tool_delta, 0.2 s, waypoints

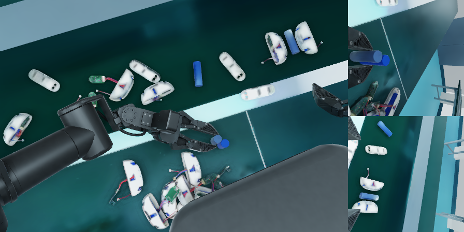R 340 636 209, -43 62 66, 84 0 55, 108. L 100 795 66, 89 42 -20, -21 -1 -98, 28. Camera 837, 0 99 16, 100 0 0

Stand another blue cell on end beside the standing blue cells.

R520509500505479469500 L511507423517489485501
